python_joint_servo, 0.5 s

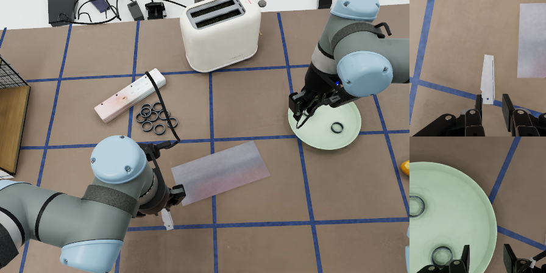R joints 87 -67 96 -111 -84 -208, 576 -246 82, -17 13 -98, -40 90 19, 41. L joints -108 -91 -130 -49 90 -35, 345 120 79, 0 0 -100, 29 -96 0, 26. Camera 181 -21 813, 42 4 -90, -3 -100 -6
right.servo_j([1.515, -1.165, 1.680, -1.940, -1.474, -3.638])
right.gripper.move(0.041)
left.servo_j([-1.891, -1.584, -2.274, -0.852, 1.574, -0.607])
left.gripper.move(0.026)

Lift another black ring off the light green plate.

right.servo_j([1.387, -1.266, 1.890, -2.225, -1.596, -4.350])
